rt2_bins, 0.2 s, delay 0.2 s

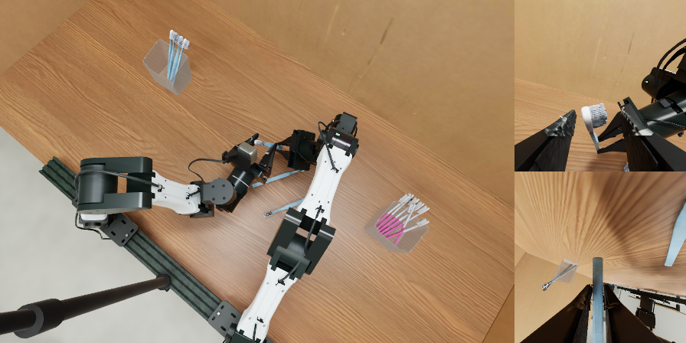R 449 -22 90, -15 74 -66, -84 -45 -31, 11. L 403 3 185, 99 9 5, 8 -97 21, 54. Camera 170 -147 946, 21 15 -97, 62 -79 1

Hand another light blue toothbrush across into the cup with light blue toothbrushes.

0 128 128 127 127 128 128 255 128 128 128 128 128 128 113
